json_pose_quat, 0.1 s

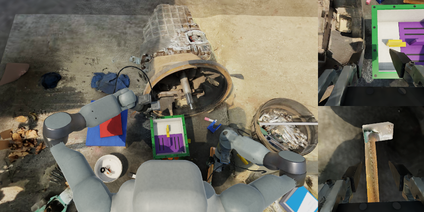R 215 -275 66, -42 18 -89, 22 97 10, 50. L 502 34 241, 5 -53 -84, -99 -11 0, 46. Camera 7 17 1583, 38 1 -93, 2 -100 -1
{"right": {"position": [0.215, -0.275, 0.066], "rotation": [0.222, -0.096, -0.968, -0.071], "gripper": 0.050}, "left": {"position": [0.502, 0.034, 0.241], "rotation": [0.188, 0.715, -0.641, 0.207], "gripper": 0.046}}

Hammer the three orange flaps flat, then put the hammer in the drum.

{"right": {"position": [0.209, -0.279, 0.063], "rotation": [0.223, -0.083, -0.969, -0.068]}}
